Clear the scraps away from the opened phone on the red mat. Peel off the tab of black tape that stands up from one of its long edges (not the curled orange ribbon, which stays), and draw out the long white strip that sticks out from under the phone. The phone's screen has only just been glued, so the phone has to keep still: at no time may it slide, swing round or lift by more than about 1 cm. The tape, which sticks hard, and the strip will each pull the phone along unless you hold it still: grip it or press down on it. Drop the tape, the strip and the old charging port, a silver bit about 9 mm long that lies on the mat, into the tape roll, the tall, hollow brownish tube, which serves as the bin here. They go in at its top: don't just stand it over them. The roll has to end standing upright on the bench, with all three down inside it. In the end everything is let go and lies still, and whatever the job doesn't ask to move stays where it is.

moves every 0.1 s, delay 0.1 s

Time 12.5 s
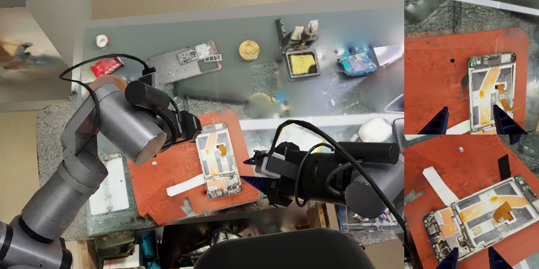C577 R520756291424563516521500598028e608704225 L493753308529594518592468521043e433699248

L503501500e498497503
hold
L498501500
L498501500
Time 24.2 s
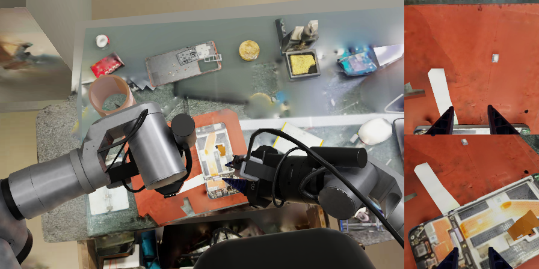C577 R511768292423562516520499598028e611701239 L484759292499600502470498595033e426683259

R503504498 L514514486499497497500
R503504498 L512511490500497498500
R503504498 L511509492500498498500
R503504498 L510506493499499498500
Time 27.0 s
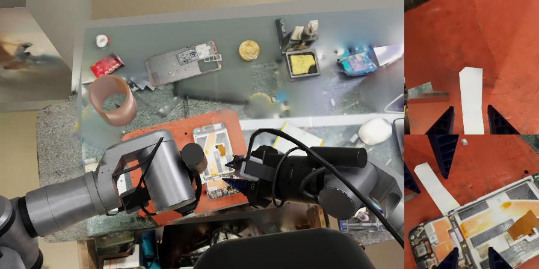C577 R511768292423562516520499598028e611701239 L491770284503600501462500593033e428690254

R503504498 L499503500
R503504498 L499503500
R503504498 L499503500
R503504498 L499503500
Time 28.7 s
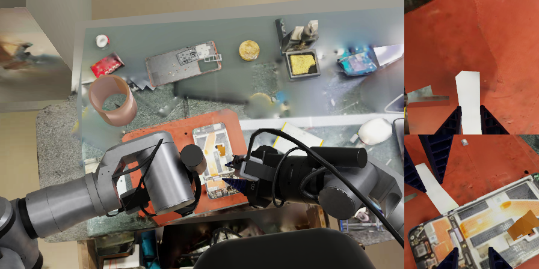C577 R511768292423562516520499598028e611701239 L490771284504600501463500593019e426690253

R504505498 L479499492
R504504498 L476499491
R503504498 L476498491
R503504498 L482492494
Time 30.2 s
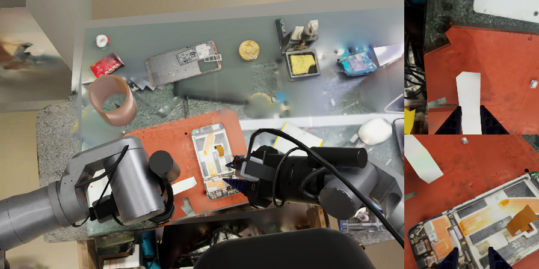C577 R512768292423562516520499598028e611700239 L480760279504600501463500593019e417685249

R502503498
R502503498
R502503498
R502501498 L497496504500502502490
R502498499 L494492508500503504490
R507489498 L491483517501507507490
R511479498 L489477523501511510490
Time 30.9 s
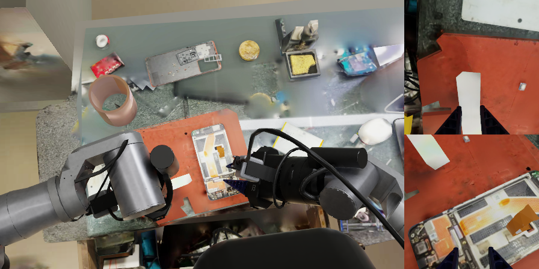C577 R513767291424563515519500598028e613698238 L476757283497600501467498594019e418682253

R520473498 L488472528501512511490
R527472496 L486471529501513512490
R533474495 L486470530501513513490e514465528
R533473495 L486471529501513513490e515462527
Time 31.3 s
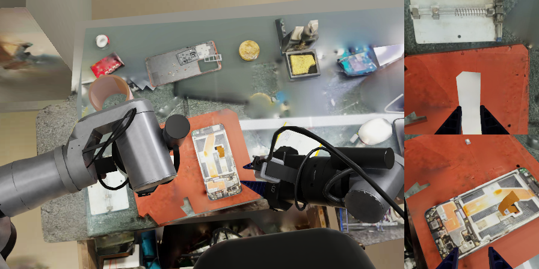C577 R524757289424563515519500598028e622690236 L469745294480598504486492599019e423673262

R525480497 L485473529502512513490
R517486499 L485477525501511512490
R509492499 L493485516500508508490
R504496500 L492489517500509509490e512477512
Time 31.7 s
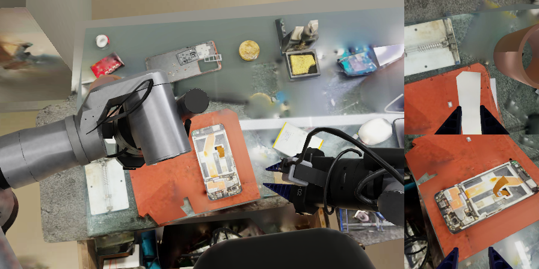C577 R532751288424564515519500598028e628682233 L463735305465593511501489599019e428661269

R500498500 L490490521500512512490e515473513
R499498501 L487489526501513513490
R499498501 L488493524501514513490
R499498501 L488494523501513513490
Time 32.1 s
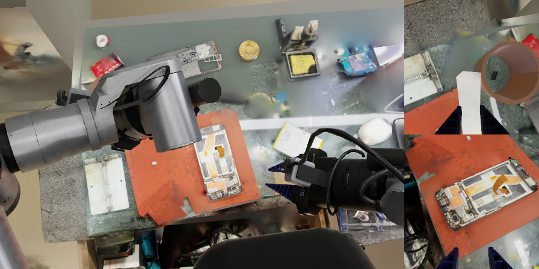C577 R532751287424563515519500598028e629681233 L457731315452585519521490597019e433654273

L488494523500513514490e518484508
L489494522500512513490e517481508
L490493520501511512490
Re502496504 L493496515501509508490
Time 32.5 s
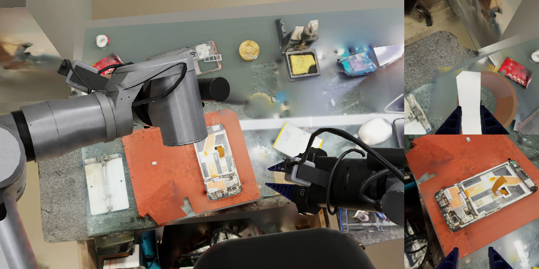C577 R532750288424563515519500598028e629681233 L451728324441575529538494592019e439649275

Re502495505 L496498511500507506490
L497498510500506506490e510490503
L499498509500506505490e511489503
L499497508500505505490
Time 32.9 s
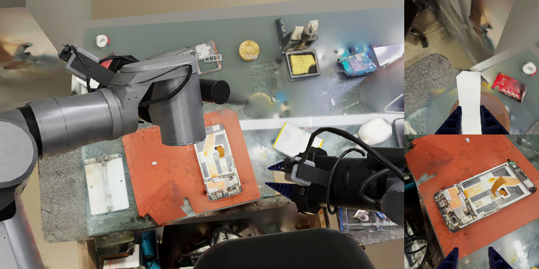C577 R532750288424563515519500598028e629680234 L449727328438570535546497589019e441647276

L500499505500504504490
L501501504500503502490
L501500504500503502490
L501500504500504503490
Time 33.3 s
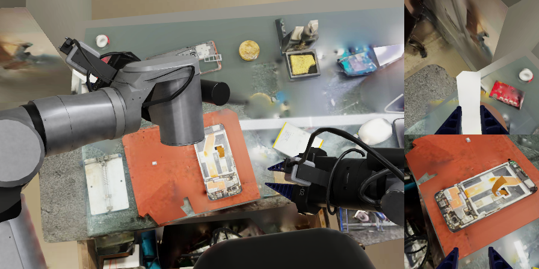C577 R532750288424563515519500598028e629680234 L447726330436567537549499587019e442646276

L501500504500504503490
L502501503500503502490
L504501502
Re501496503 L504501501
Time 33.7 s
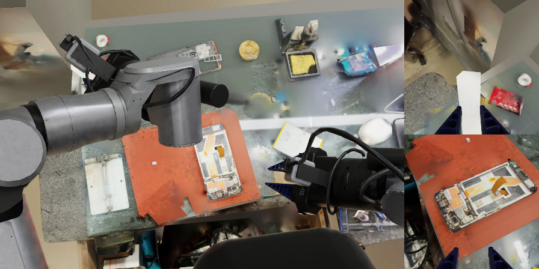C577 R532750288424563515519500598028e629680234 L447726332435565539551500586019e442646276

Re501496503 L504501500
L504502500
L504502500
L504502500
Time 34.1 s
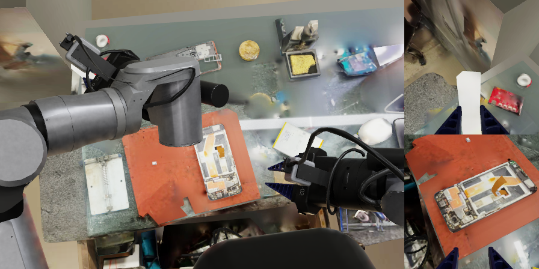C577 R532750288424563515519500598028e630679235 L447726332435565539552500586019e443646276

L503501500
hold
hold
hold
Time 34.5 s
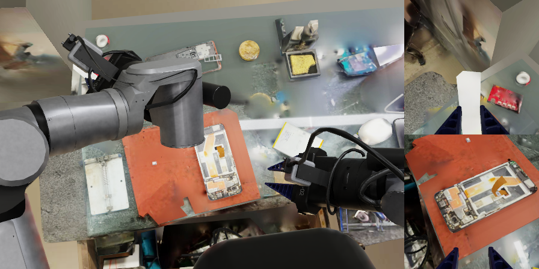C577 R532750288424563515519500598028e630679235 L448726332436565540552500585019e443647276

hold
L500508500
L500515500
L499521499
L499519499
L499517499
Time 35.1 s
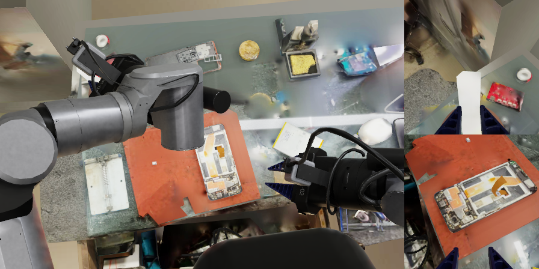C577 R532750288424563515519500598028e630679235 L448733332436565540553500585019e444650276

L499513499
L499509499
L499507499
L500507499
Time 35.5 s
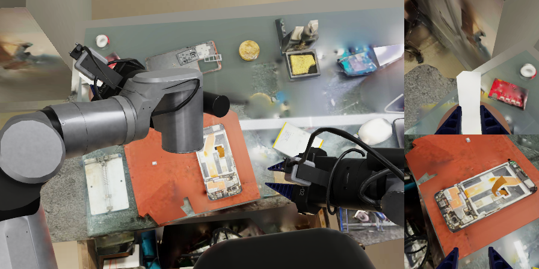C577 R532750288424563515519500598028e630679235 L448737332436565540553500585019e445653277

L500508499
L499507500e498510499
L499507500e497511498
L499507498
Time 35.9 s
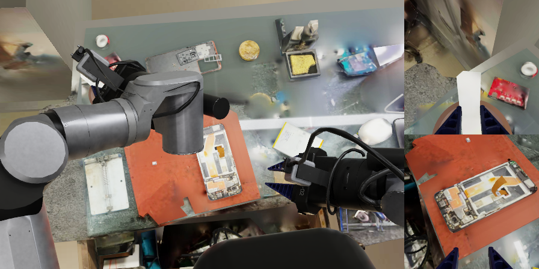C577 R532750288424563515519500598028e630679235 L448739332436565540553500585019e446655276

L500504499
hold
hold
hold
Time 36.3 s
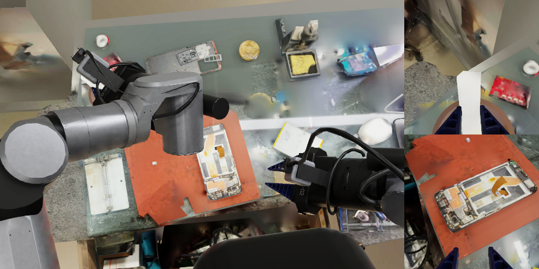C577 R532750288424563515519500598028e630679235 L448740332435565540552500585019e445657276

hold
L500500500500500500514
L500500500500500500513
L500500500500500500510
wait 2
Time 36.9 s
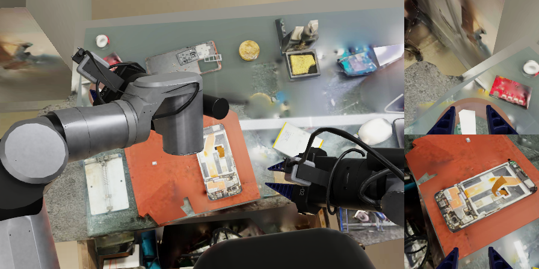C577 R532750288424563515519500598028e630679235 L448740332435565540552500585030e445657276

hold
L503500496499499498500
L505500493499497496500
L509500486498494492500
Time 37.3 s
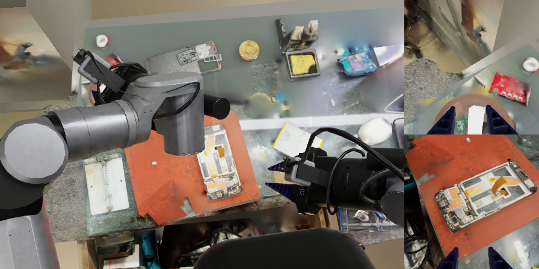C577 R532750288424563515519500598028e630679235 L450741330437567538552499586030e445657276

L511499482497491489500
L515499479497490486500
L516499478497489485500
L516499477497489486500
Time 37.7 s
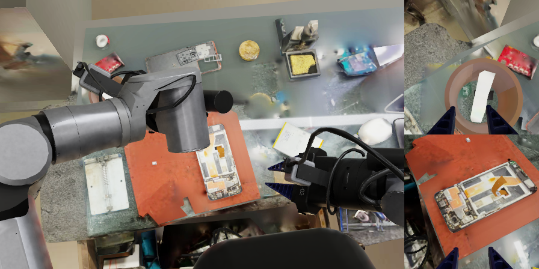C577 R532750288424563515519500598028e630679235 L456741322446580526539496592030e441655275

L517499477497490486500
L516502477497490485500
L516504477497489485500
L515513478496489486500
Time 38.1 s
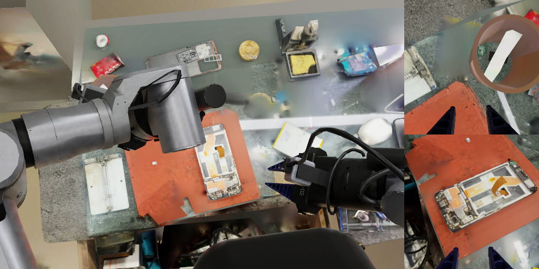C577 R532750288424563515519500598028e630679235 L464742311462591515524494597030e435656273

L514521480496490486500
L506516487498493492500
L504518490498494493500
L508525489498493490500
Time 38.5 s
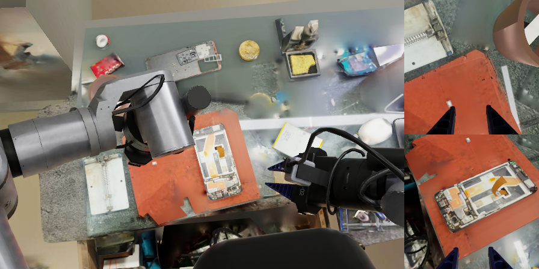C577 R532750288424563515519500598028e630679235 L470750305475597508514496599030e431660271

L505527487498492491500
L504522489498493493500
L503518492498494494500
L501515494499495495500
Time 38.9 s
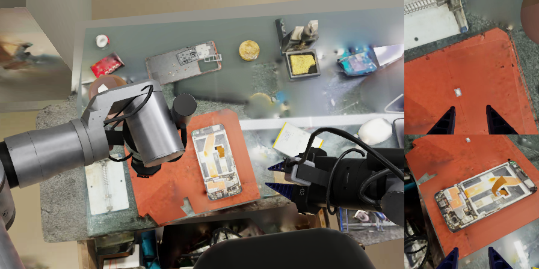C577 R532750288424563515519500598028e630679235 L474760300486599503506498600030e428665268

L500512495499496496500
L499509496499497497500
L498506498500497498500
L498505498500497499500
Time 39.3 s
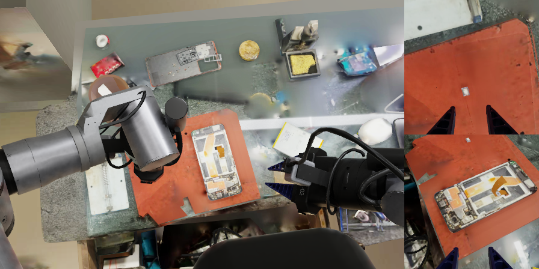C577 R532750288424563515519500598028e630679235 L475764298491600501502499600030e427668267

L498505499500497499500
L498505498499498498500
L499505498
L498505499500498499500
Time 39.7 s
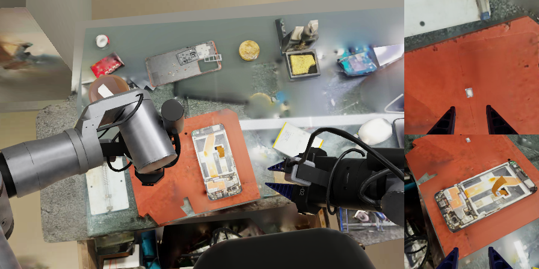C577 R532750288424563515519500598028e630679235 L476766297494600500500500600030e426670266

L498504499
L497502499
L497500500
L497500500
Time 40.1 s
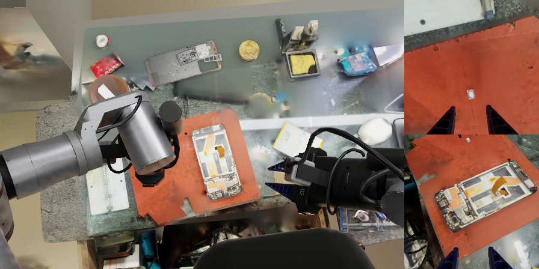C577 R532750288424563515519500598028e630679235 L476767297494600500499500600030e426670265

L497500500
L497500500
L498500500
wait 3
L499502501500497499500
L499505501500494499500
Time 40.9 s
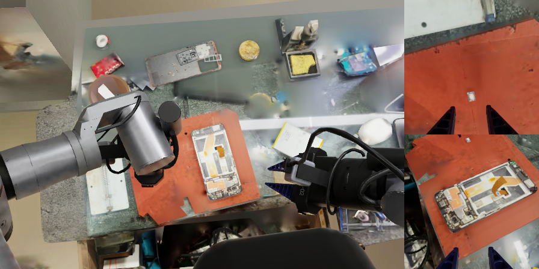C577 R532750288424563515519500598028e630679235 L475768297495600500497500600030e426670265

L499504501499495500500
L500504501500495500500
L503505500500495499500
L504505499499497499500
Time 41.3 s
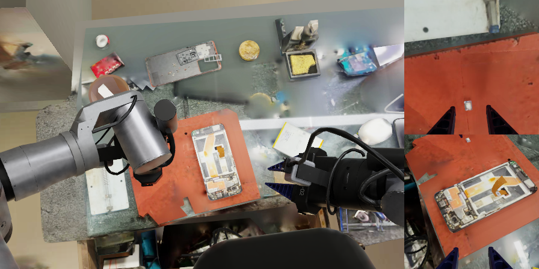C577 R532750288424563515519500598028e630679235 L474769298495600499488500599030e425671265

L504503499
L505502499
L505503499
L505503499
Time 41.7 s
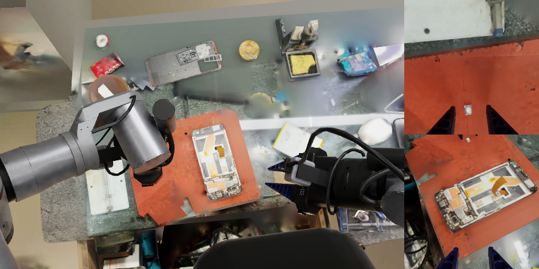C577 R532750288424563515519500598028e630679235 L473770298495600499487501599030e426672264

L505503499
L505503499
L505503498
L504502498
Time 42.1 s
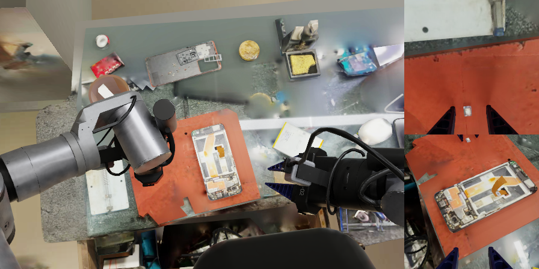C577 R532750288424563515519500598028e630679235 L474771298495600499487501599030e426672264

L504502499
L500500500500500500500
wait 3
L500500500500500500470
L500500500500500500470
L501500499500500500482
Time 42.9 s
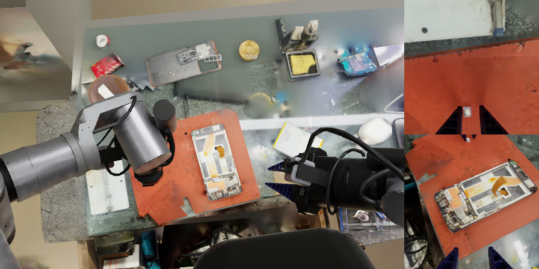C577 R532750288424563515519500598028e630679235 L474771298495600499487500599005e426672264

L501500500500500500495
L500500500500500500495
L500500500500500500495
L500497500
L500493500
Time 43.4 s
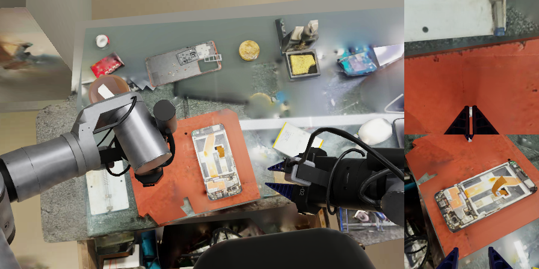C577 R532750288424563515519500598028e630679235 L474771298495600499487501599005e426672264

L500485501
L500479502
L500478502
L500480501
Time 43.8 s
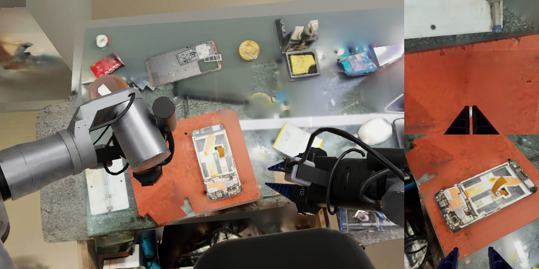C577 R532750288424563515519500598028e630679235 L474764297495600499487501599005e424669265

L500488501
L500495502
hold
hold
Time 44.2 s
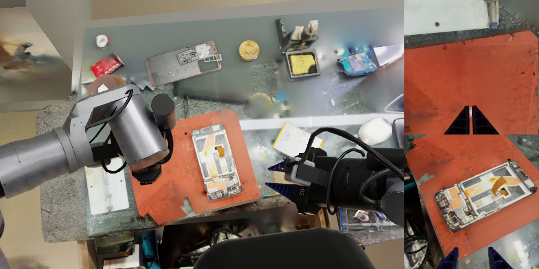C577 R532750288424563515519500598028e630679235 L474761298495600499487501599005e424667265

hold
L497494505500501501495
L494489509500503502495
L488478518501506505495
L484470524501508507495
L481465531501509507495
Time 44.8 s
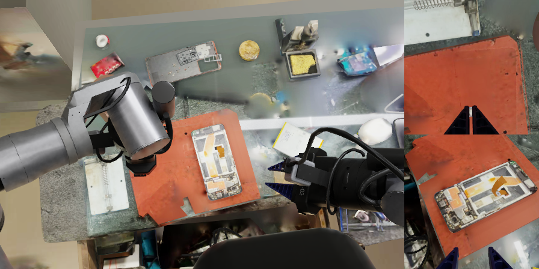C577 R532750288424563515519500598028e630679235 L469753303488599500495500600005e425662267

L480465532501510508495
L481473531501510508495
L485483528501510507495
L488491522500508506495e511501506
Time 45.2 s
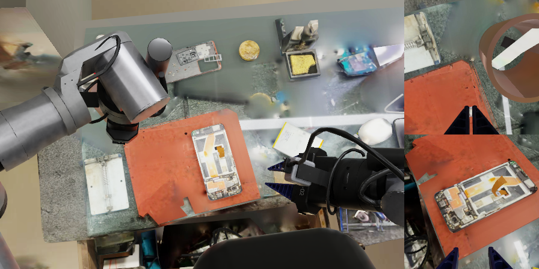C577 R532750288424563515519500598028e630679235 L461742316477597503510499599005e429656270

L490495519500507505495e511504505
L493500515500506504495
L493500513500505504495
L496500511500505503495
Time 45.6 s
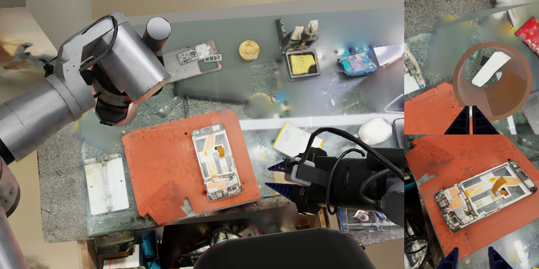C577 R532750288424563515519500598028e630679235 L456741323471596506519499598005e432656272

L497500509500504503495
L499501506500503502495
L500501505
L500501505500502501495
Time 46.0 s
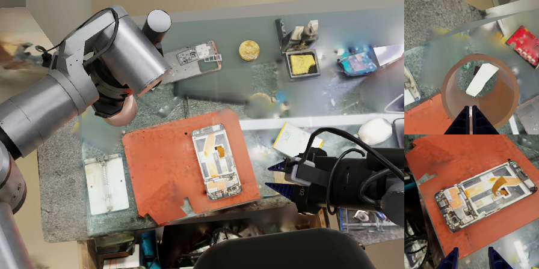C577 R532750288424563515519500598028e630679235 L454740326469595507522500598005e434656273

L500501506500503502495
L501501505500503502495
L500501505500503501495
L502501503
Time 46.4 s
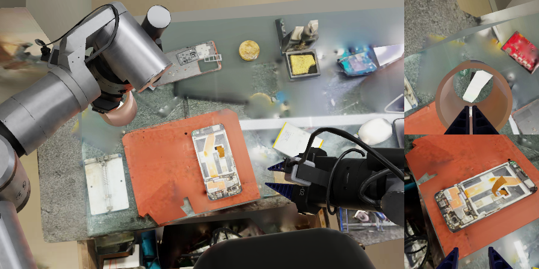C577 R532750288424563515519500598028e630679235 L452740328467594508525500597005e435656273

L503501501
L504502500
L504502500
L504502500
L504502500
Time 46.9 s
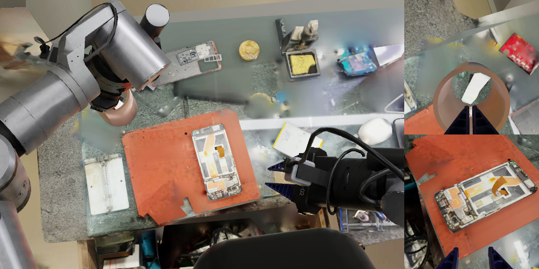C577 R532750288424563515519500598028e630679235 L453740329467594508525500597005e436656273

L502501500
hold
hold
L501500500500500500515
L501500500500500500515
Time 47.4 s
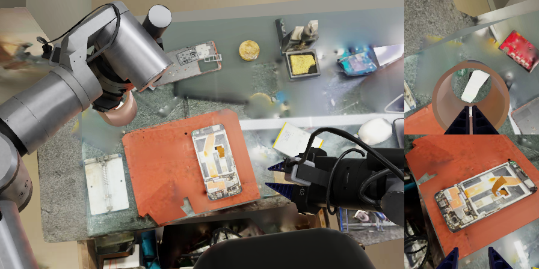C577 R532750288424563515519500598028e630679235 L453740329467594508526500597008e436656274

L500500500500500500512
hold
hold
hold
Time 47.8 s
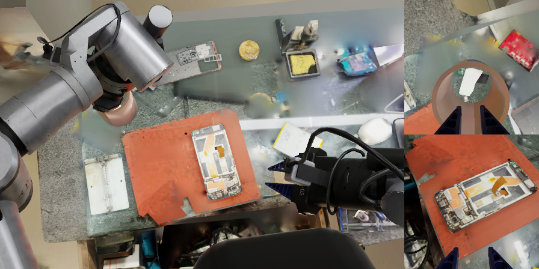C577 R532750288424563515519500598028e630679235 L453740329467594508526500597019e436656274

hold
L502494500500500500525
L505488499500500500525
L510478498501500500515
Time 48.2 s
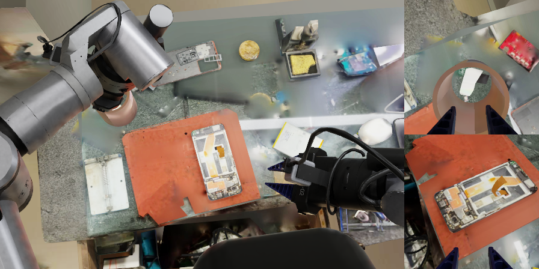C577 R532750288424563515519500598028e630679235 L454739328467594508526501597042e436655274

L512471497
L509474499
L505481500
L501491500
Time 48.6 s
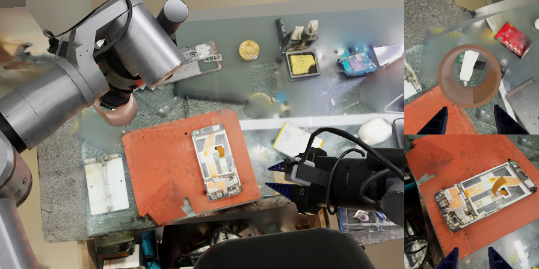C577 R532750288424563515519500598028e630679235 L459730327467594509527500596044e437651274

L499496500
L497498500
L497499500
L497499500
L497499500
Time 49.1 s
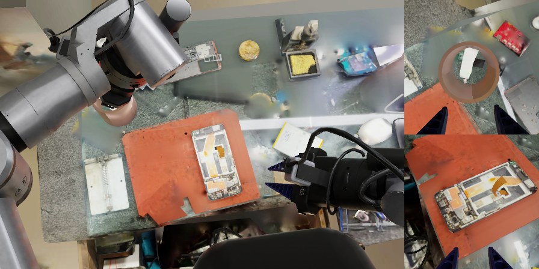C577 R532750288424563515519500598028e630679235 L459729327467594509526500596044e437650274

L498499500
hold
hold
hold
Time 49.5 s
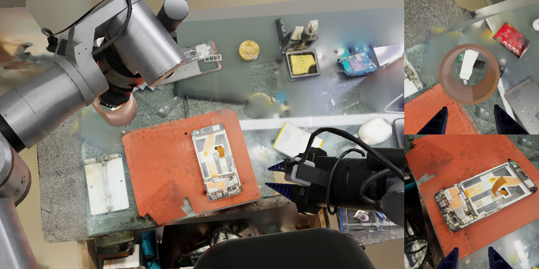C577 R532750288424563515519500598028e630679235 L459729327467594509526500597044e437650274

hold
hold
hold
hold
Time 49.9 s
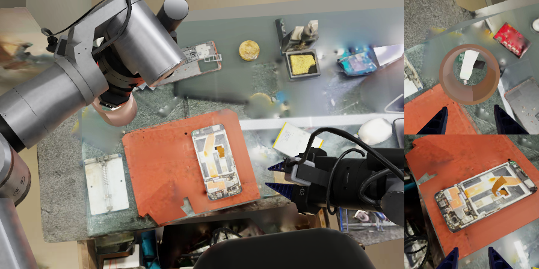C577 R532750288424563515519500598028e630679235 L459729327467594509526500597044e437650274

hold
hold
hold
hold
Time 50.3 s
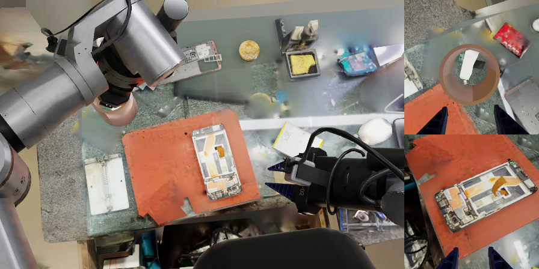C577 R532750288424563515519500598028e630679235 L459729327467594509526500597044e437650274

hold
hold
